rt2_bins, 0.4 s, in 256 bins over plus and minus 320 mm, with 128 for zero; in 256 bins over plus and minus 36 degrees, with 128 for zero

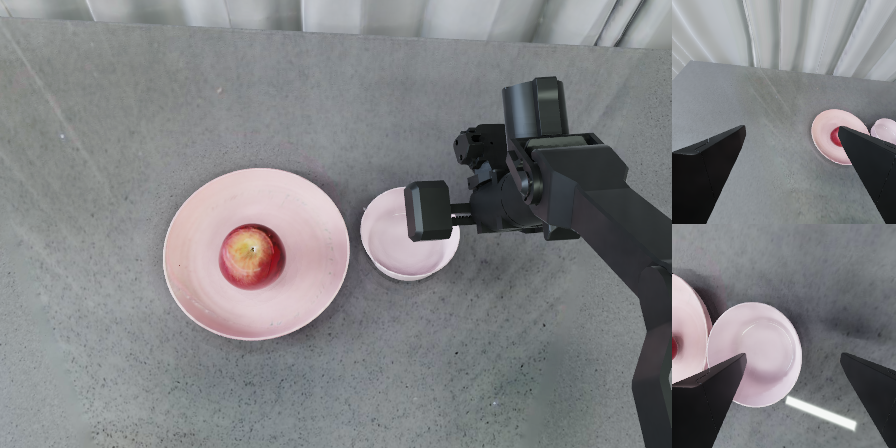R 484 -207 74, 32 26 -91, 9 -97 -24, 86. L 345 249 383, 77 0 -63, 0 -100 0, 86. Camera 159 -34 785, 42 -3 -91, -8 -100 0

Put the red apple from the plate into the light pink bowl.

0 128 128 135 128 128 128 0 128 128 128 128 128 128 0
